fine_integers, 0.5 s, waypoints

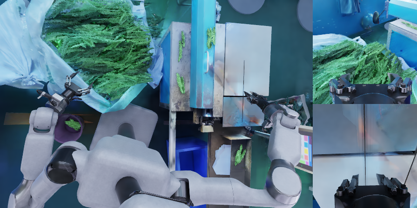R 543 -596 802, 47 16 -87, -33 95 0, 41. L 297 329 768, 77 -20 -60, -27 -96 -3, 88. Camera 278 97 1717, 1 -18 -98, 33 -93 18
54314,-59592,80165,-4347,25873,1169,4138,29650,32932,76755,26944,-3908,13554,8780

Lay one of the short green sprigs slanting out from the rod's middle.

65151,-43912,83391,-4567,26241,1145,7250,29650,32932,76755,26944,-3908,13555,8780
